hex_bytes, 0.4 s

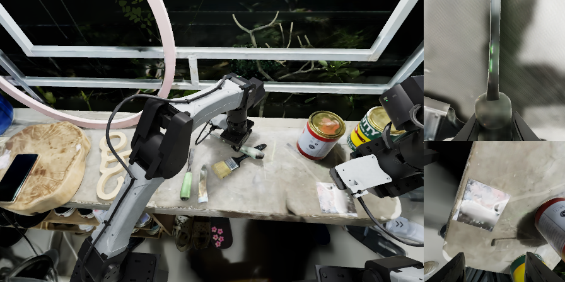R 306 435 195, -3 99 17, -34 -17 93, 47. L 65 604 389, 8 99 -7, 57 1 82, 25. Camera 629, -3 83 56, 100 4 0

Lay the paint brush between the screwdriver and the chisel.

80080080080080080083B7FB78460584980E8D8FFF
